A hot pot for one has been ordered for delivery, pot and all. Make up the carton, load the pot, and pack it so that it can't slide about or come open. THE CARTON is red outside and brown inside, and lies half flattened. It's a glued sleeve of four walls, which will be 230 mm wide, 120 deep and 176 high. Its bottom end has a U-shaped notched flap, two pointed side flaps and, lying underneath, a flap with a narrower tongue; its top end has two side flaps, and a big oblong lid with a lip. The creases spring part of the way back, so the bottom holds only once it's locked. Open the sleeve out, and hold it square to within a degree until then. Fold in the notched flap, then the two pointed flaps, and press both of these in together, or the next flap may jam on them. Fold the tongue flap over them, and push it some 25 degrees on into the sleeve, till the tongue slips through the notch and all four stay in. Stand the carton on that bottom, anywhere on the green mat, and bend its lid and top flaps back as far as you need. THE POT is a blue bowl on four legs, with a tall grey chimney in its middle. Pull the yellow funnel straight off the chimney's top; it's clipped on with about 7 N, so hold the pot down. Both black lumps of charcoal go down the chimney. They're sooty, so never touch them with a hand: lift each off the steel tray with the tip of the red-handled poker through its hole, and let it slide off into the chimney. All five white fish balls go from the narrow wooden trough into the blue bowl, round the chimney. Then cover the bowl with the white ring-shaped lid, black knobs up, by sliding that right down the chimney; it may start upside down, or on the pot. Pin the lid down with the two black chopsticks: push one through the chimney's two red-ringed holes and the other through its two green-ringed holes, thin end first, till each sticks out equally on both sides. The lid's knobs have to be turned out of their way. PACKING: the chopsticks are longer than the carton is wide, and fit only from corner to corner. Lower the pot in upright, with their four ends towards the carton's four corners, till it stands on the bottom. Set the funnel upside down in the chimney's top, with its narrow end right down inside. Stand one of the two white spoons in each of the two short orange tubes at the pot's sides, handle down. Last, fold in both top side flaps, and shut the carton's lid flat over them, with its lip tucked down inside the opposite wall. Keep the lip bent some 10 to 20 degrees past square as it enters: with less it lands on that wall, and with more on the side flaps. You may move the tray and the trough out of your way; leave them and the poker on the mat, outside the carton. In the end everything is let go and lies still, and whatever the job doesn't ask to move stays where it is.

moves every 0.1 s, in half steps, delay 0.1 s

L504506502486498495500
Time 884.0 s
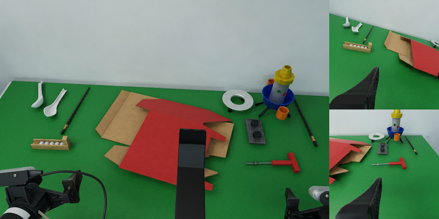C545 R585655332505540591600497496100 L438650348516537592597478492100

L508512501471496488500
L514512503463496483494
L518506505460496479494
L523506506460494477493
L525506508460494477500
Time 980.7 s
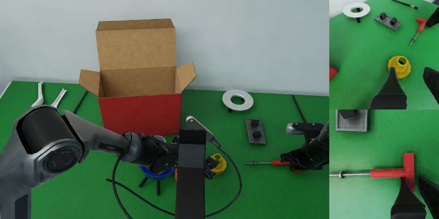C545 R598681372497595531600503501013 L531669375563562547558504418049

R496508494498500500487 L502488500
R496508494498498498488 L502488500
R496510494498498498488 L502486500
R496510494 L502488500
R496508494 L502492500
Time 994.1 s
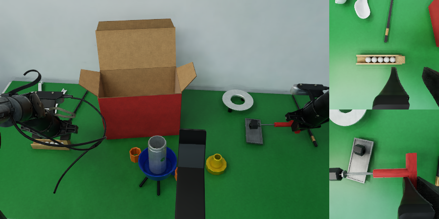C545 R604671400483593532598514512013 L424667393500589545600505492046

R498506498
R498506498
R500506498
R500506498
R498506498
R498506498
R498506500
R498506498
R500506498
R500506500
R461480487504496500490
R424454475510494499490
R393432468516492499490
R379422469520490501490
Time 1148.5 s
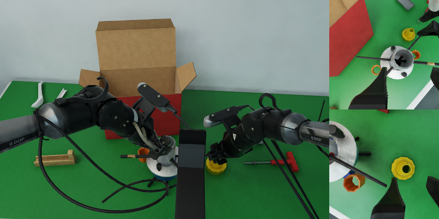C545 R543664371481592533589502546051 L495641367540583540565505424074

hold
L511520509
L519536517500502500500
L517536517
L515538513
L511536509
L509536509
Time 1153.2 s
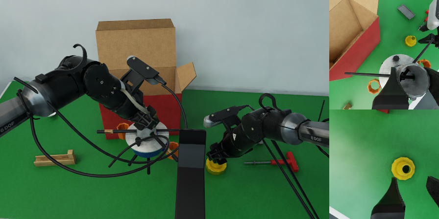C545 R543664371481592533589502546051 L490623374542581542565505424046

L490356503524490478490
L490358505526490476490
L490352505526488476490
L486352523528484476490
L483356539528480476490
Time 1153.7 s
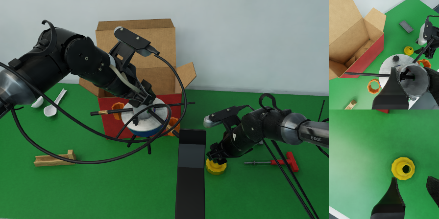C545 R543664371481592533589502546051 L489606375544575550571505429046

L479382564526476478490
L476408584523472480490
L479428572521478484490
L481430576521478484490
L482424582523476484490
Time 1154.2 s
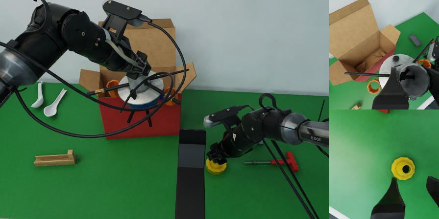C545 R543664371481592533589502546051 L485600387538572558580505440046

L483418571525478482490
L481416576525478482490
L478414582527476484490
L481414572525478484490
L477414574525478484490
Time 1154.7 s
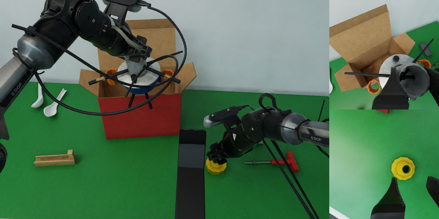C545 R543664371481592533589502546051 L483599401531570564588504453046

L477414572525478484490
L477414566525480486490
L480422558523482488490
L481428545523486488490
L485432537521490490490
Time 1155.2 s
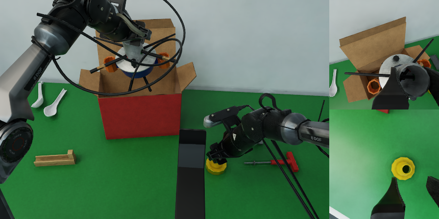C545 R543664371481592533589502546051 L481599414524569568593504463046

L486428527521492490490
L490426523523494490490
L489426517523496490490
L489428517521496490490
L491428517521496490490
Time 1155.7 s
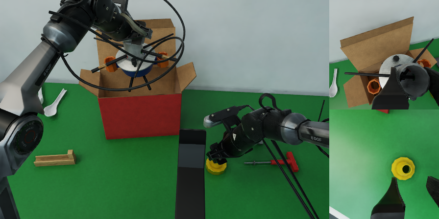C545 R543664371481592533589502546051 L481602418522570568594504465046

L491428517521498490490
L491428513521498490490
L491424509523498490490
L492420505523498490490
L492416505523498490490
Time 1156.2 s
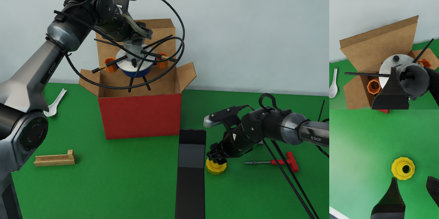C545 R543664371481592533589502546051 L480604420521571567594504466046

L492416503523500490490
L492418503523500490490
L492418503523498490490
L492418503523498490490
L492418503523498490490
L492420503523498490490
L490422505524496492490
L493432509522496492490
L495444512518496495490
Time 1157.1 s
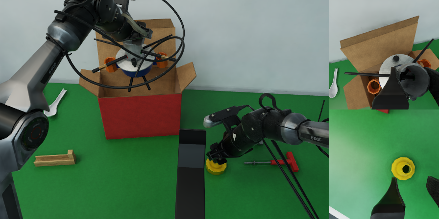C545 R543664371481592533589502546051 L480604420521571567594504467046

L499452514516498495490
L501456514516498495490
L503458514516498495490
L503458516516498495490
L505470520512500495490
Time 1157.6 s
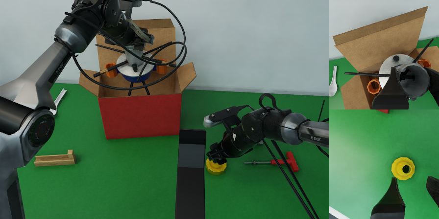C545 R543664371481592533589502546051 L480611422518575564594505467046

L508482524510500495490
L503466518514500495490
L503462516516500493490
L503456514518500493490
L503458516518500493490
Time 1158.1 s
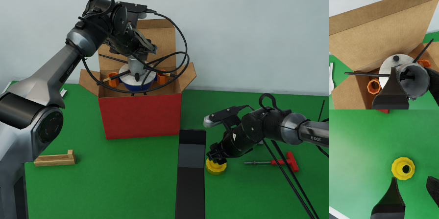C545 R543664371481592533589502546051 L481620424516579559594506467046

L503452516518500493490
L503450516518498493490
L503446516519498491490
L503444514519500491490
L503444516520500493490
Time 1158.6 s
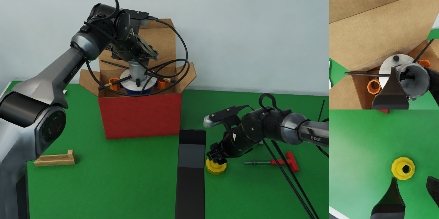C545 R543664371481592533589502546051 L482625425515581557594506467046

L503444516520500493490
L503444516520500493490
L503444516519500491490
L503438514521500490490
L503432514521500490490
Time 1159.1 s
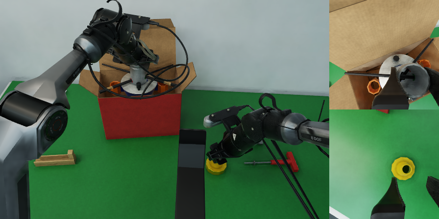C545 R543664371481592533589502546051 L482629425514582556594507467046

L503428514521500490490
L501424514521500490490
L501424514521500490490
L501424514521500490490
L501422512521500490490
L501422512521500490490
L501428512521500490490
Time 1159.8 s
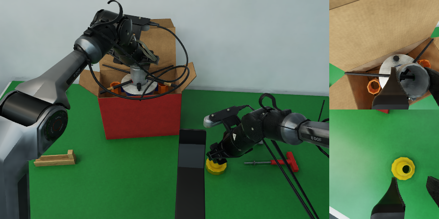C545 R543664371481592533589502546051 L482629425514581556594506467046

L501432510520500493490
L499434508518500493490
L498436506518498493490
L498436506518498493490
L498436506518500493490
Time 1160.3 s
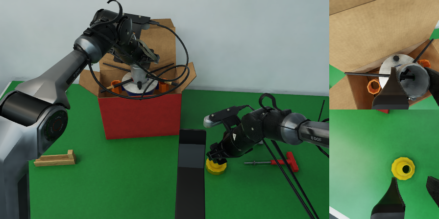C545 R543664371481592533589502546051 L482628426515581557594506467046

L496442506516500493490
L494450506516498495490
L495458508514498495490
L495466510514498495490
L497470512516500495490
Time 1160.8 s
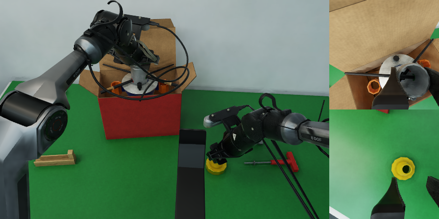C545 R543664371481592533589502546051 L482629426515581557594506467046

L497474514516500493490
L497476514516498493490
L497472514516498493490
L499482514516498493490
L499492516518500493490
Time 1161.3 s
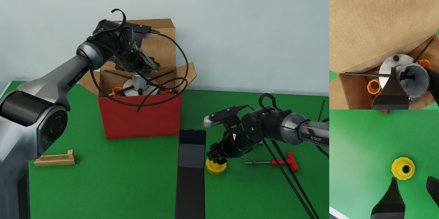C545 R543664371481592533589502546051 L483636426515581557594506466046

L499500516518500493490
L499498516518498495490
L499480516516498495490
L497468518516498495490
L499466516514498495490
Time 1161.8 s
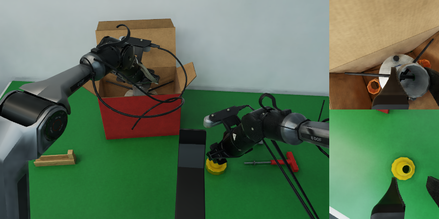C545 R543664371481592533589502546051 L482645426515581557594506467046

L499474514512498495490
L497480510510498495490
L497484510508500497490
L497484510508500497490
L497484510508500497490
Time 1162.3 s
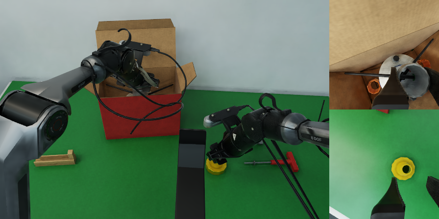C545 R543664371481592533589502546051 L482649425514582555594506467046

L497482510508500497490
L499480512508500497490
L499480512508498497490
L497484510506498498490
L497490508
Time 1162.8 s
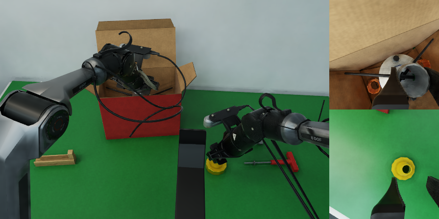C545 R543664371481592533589502546051 L482650425514582555594506467046

L496494506504500500490
L496492506
L496490506
L496490506
L496490506
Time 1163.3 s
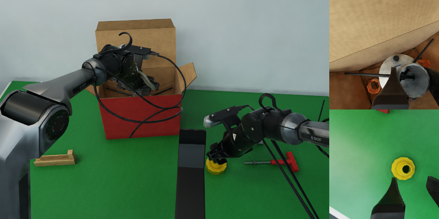C545 R543664371481592533589502546051 L482651425514582555594506467046

L496490506
L496490506
L496490504
L496490504
L498492504
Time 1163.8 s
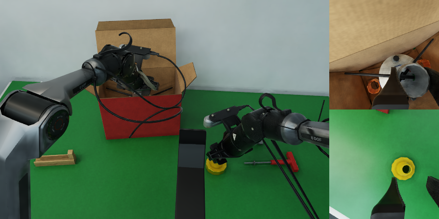C545 R543664371481592533589502546051 L482651425514582555594506467046

L498492504
L498492504
L498492504
L498492504
L498492504
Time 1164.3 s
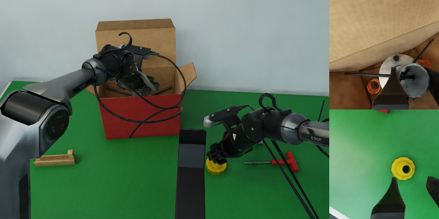C545 R543664371481592533589502546051 L482651425514582555594506467046

L498492502
L500492502
L500492502
L502492502
L500492502
L502492502
L500492502
L502492502
L500492502
L502492502
L500492502
R497520508498500498500 L500496500500500500516
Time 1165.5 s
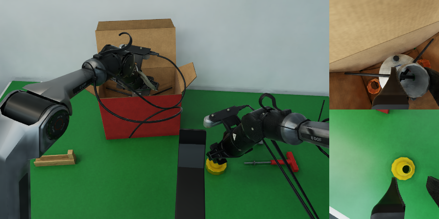C545 R543664371481592533589502546051 L482651425514582555594506467046

R495540516 L500500498500500500516
R495550520 L500500498500500500514
R495548520 L499510492
R495540518 L499514490494500502500
R493536515 L499514490494500502500
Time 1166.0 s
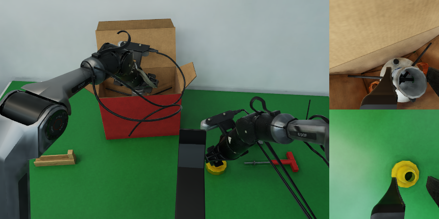C545 R542672374481593532589502546051 L481649427515580558594506468061

R493534513 L497494482494500502500
R493532513 L494472474494500502500
R495520508502500500460 L492456469494500502500
R496508504502500500460 L494452468494500500500
R498502502502500500463 L498468474494500500500
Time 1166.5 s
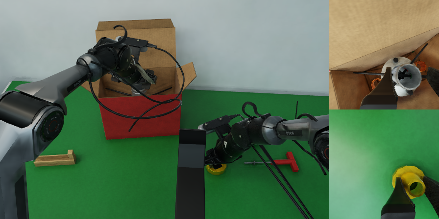C545 R541677376481593532589502546034 L480641425514580559595507468061

R498500500500500500467 L498480472492500501500
R498500500500500500467 L498488470492500501500
R498502500500500500467 L498490468492502501500
L500492470492502501500
L502498472490502501500
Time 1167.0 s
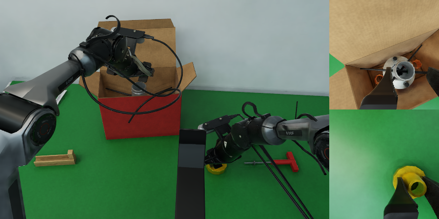C545 R541677376481593532589502545034 L478634422514579560594507468061

L502504472490500501500
L502504472490500501500
L504500474492500501500
L502504476492500501500
L503510480492500501500
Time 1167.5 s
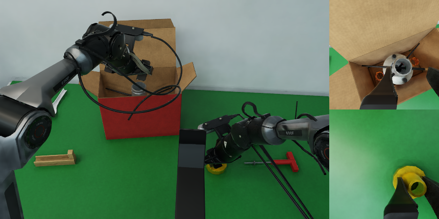C545 R541677376481593532589502545034 L478632420514580559594508468061

L503514482492500501500
L503518484490500501500
L505520484490500501500
L503520484490500501500
L503518484490500501500
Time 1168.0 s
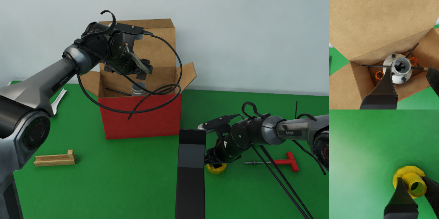C545 R541677376481593532589502545034 L478631419514579559594508468061

L503518484490500501500
L503518486492500501500
L503518486492500501500
L505518486492500501500
L505518486492500501500
L505518486492500501500
L505518486492500501500
L505518486492500501500
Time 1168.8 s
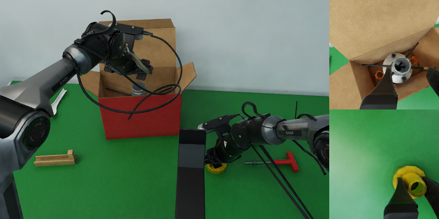C545 R541677376481593532589502545034 L478631419514580559594508467061

L503516488492500501500
L499512492494500500500
L500508494
L500506496
L500506498
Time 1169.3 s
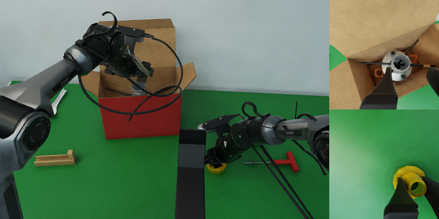C545 R541677376481593532589502545034 L478632418513581557594508467061

L500506498
L500504498
L502504498
L500504498
L500504498
L500504498
R498470498498504504490 L505502488493492486500
R494440498499510508490 L508500477488486477500
R492434497497510510490 L506498477488484475500
R484430499497518518490 L506494475486480471500
R478436500496526524490 L506494471483478465500
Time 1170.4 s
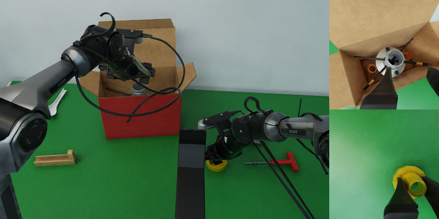C545 R540672376480593531591505542034 L480633414519582553596495473061

R476438498492534531490 L508492467481474461505
R474436498490538535490 L510492465479474459505
R472436498489538537490 L510492467479472459500
R472436498489536539490 L510490467479472459500
R470436498487536539490 L512490467479472459500
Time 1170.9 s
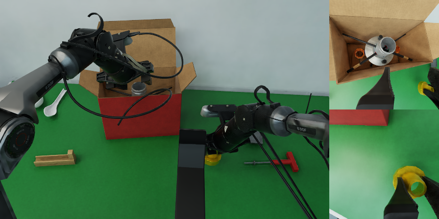C545 R536665375471591530595523522034 L482632407530583547595470491065

R470434496487534539490 L512490469479472459500
R470434496485534539490 L512488469479472461505
R470432496485534539490 L512488471477472462505
R468432496483532539490 L510488471477472462500
R468430496483530541490 L510488471475472462500
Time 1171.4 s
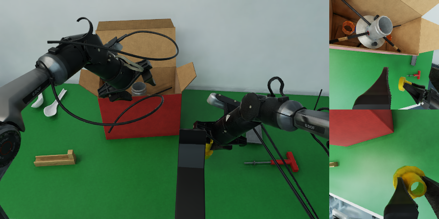C545 R530657375456585529588547493034 L485631397544580540582446517070

R468430496483530541490 L510488471475472462500
R468428496483528543490 L510488471475472462500
R468426496481526543490 L510488471475474464505
R466426494481526543490 L510488473473474464505
R466424494479524544490 L510486473473472464500
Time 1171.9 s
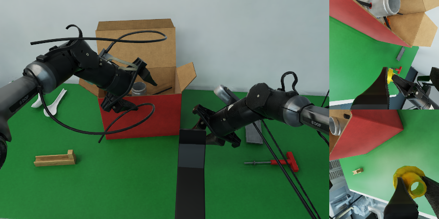C545 R524649375442577528570564469034 L488629389556575535562434542074

R466422494479522544490 L510486473471472464500
R468420494479520544490 L508486473471472464500
R465420492479520544490 L508488473471474464500
R465418492477518546490 L508488473471474464505
R465418492477518546490 L508488473469474466505
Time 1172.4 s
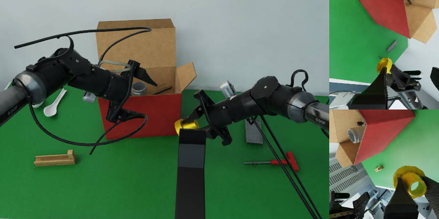C545 R519641375430566527549572450034 L490627383566568532540433562075

R467416492475516546490 L508486475469474466500
R469418490477514544490 L506486475469476466500
R477432490484508533490 L505490486478482476500
R479436489486506531490 L503492488480484479500
R481438491488504529490 L501492490483486481500
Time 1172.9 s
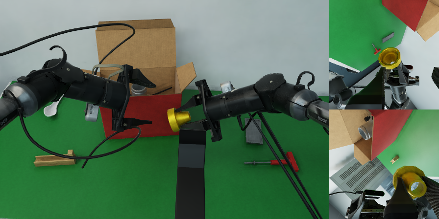C545 R513632375419553526524570433034 L493625376575559530515441579079

R481438491488504529490 L501494490483486481500
R483442491490504527490 L501494492485488483500
R487452491495502520490 L501494492485488485505
R491460491499500514490 L501494490485488483505
R495466490501498510490 L501494490483486483500
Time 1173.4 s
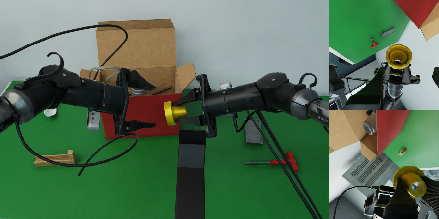C545 R511628375415546526514568428034 L494623373579554529504449586083

R495468490501498508490 L503494490483486481500
R495468490501496508490 L502494496487490487500
R495468488503496508490 L500496500493494492500
R495468488503496508490
R497470490503496508490
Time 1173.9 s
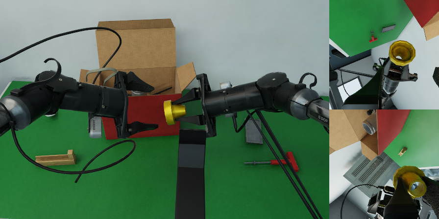C545 R511628375415546526513567427034 L494622371581551530496455589083

R497470490503496508490
R497470490503496508490 L498500504
R495470490503496508490 L498500504
R495470490503496508490
R497472492502498506490
R497474492504498506490
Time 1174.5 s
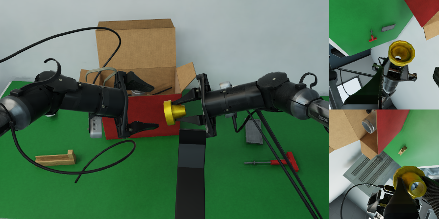C545 R511627375414545525514567427034 L494622371581550530495455589083

R498474494504498506490
R498474494504498506490
R498474494504498506490
R498474494504498506490
R498474494504498506490
R498478494502498506490
R500484496
R500492498
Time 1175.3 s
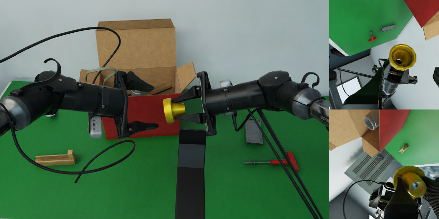C545 R511625374413543525513568428033 L494622371581550530495455589083

R500496498
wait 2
L517516509
L534530520498498500500
L544536525
L546534523
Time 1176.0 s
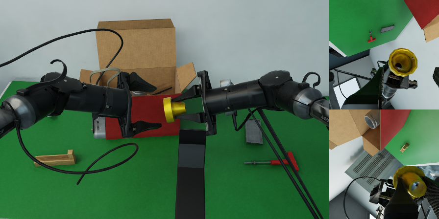C545 R511624374413542525512568428033 L498626374581551531493457590083

L541526517
L539518515
L529506510504504498460
L519498507504504498460
L510492503506504500471
